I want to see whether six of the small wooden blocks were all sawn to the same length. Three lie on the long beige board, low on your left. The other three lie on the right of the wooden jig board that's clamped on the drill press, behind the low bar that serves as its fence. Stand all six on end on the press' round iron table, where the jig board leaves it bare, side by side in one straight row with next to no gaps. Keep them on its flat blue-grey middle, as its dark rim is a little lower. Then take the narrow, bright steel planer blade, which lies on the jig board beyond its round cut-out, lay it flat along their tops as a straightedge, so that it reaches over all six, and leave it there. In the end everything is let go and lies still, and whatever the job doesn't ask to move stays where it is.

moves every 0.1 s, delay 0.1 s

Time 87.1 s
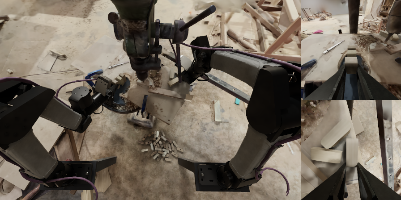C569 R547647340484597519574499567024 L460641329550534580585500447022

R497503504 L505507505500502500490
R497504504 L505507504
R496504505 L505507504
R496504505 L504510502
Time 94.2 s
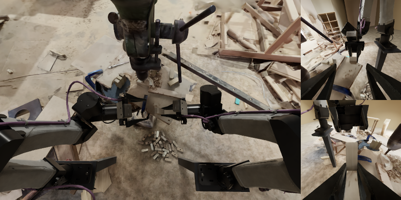C569 R514629290404528504500486599022 L499614289599512511509516402067

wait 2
L503502501499501501500
L507505501
L513510501498503501500
L517517501497504502500
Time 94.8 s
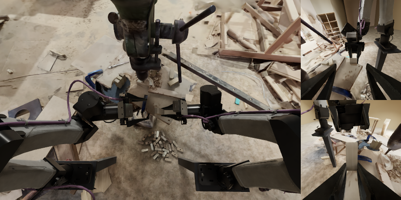C569 R514629290404528504500486599022 L500614289599512510507517402067

L513518501496503502500
L512516501497503502500
L511513500497503501500
L512514501497503501500
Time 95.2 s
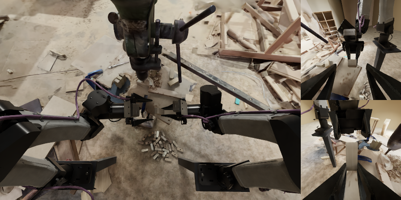C569 R514629290404528504500486599022 L505617289599514505503515401067

L508513500497502501500
L506512500497501501490
L506511500498501501490
L507511500498502501494
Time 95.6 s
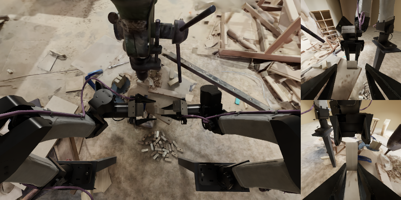C569 R514629290404527504500486599022 L508619289599514503501514401061

L506511500
L506511500497501501490
L506512500497501501490
L504511500497501501494
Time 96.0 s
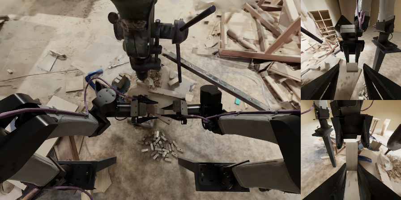C569 R514629290404527504500486599022 L510620289599514501499514401051

L502510500
L500509500
L500509499
L500508499
L500508500
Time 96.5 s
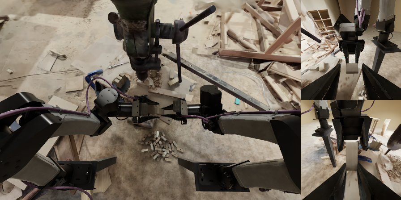C569 R514629290404528504500486599022 L511620289599515500498513401048

L500507500
L500504500
hold
hold
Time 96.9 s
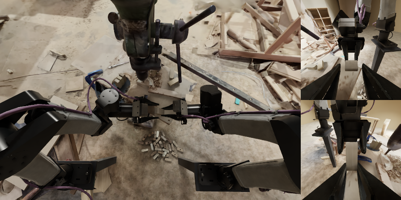C569 R514629290404528504500486599022 L511623289599515500498512401048

hold
hold
hold
L500500500500500500465
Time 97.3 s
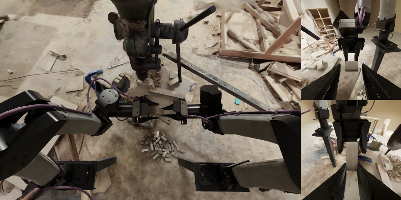C569 R514629290404528504500486599022 L511622289599515500498511401048

L500500500500500500465
L500500500500500500482
L500500500500500500492
L500500500500500500492
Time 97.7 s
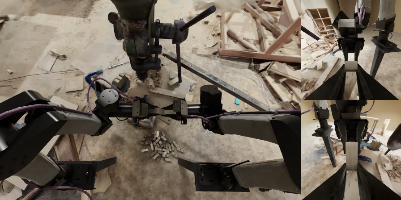C569 R514629290404528504500487599022 L511622289599515500498511401022

L500500500500500500492
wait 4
R500500500500500500518
R500500500500500500518
R500500500501500500513
hold
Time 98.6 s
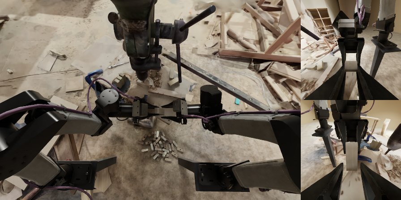C569 R514629290404528504500487599038 L511622289599515500498511401022

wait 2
R506499500501502500500 L497499500501499500490
R512497500501505500500 L494497500
R525494500503510500500 L485492500501496500490
R536492501504514500500 L477488499502495500490
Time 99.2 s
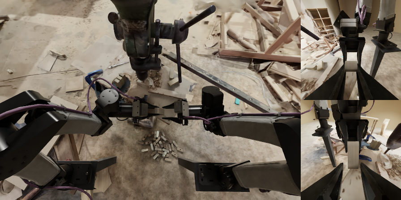C569 R516629289404528506503486599038 L511623289599515500498511401022

R534505502504511495500 L464485505501489501490
R526519501503505491500 L456484513500485502490
R518527504500499487500 L448491520496480505490
R515526509498496486500 L443498525493477508490
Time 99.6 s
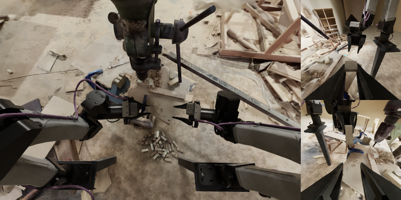C569 R527629289407530519513480597038 L500618290598515510508511401023

R516521518498495485500 L442504526490475510490
R517519520497495485500 L442509524489476511490
R519518519495494484500 L442513522488476512490
R520518520494494483500 L442517520487476513490
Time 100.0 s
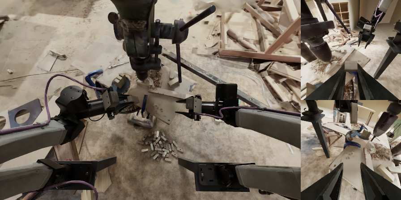C569 R531632297411542517506475597038 L483614300592522533532506405023

R523516525494493482500 L442520520486475513490
R526515529493493480500 L442522521485474513490
R528514533492492478500 L446524524485473513490
R530513534491492476500 L451523527487473513490
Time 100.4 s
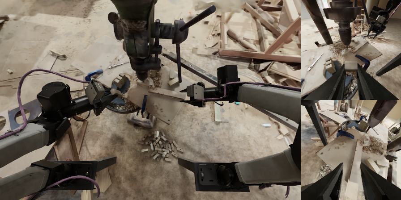C569 R537633309417554514498472596038 L468617307580534549552500415023

R527513533490491475500 L464525527489475513490
R525514531489491474500 L474529527490475512490
R514515527489491473500 L486533524491478510490
R505515523489491472500 L495531521493480508490
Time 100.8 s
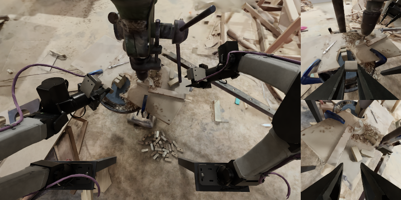C569 R545633330432573510484473595038 L456626316560551562573498432023

R491515513488491473500 L498521521497483507490
R482515506488492475500 L498511522500484505490
R487516497488495480500 L496503520503487504490
R494516493489499484500 L495500515503490502490
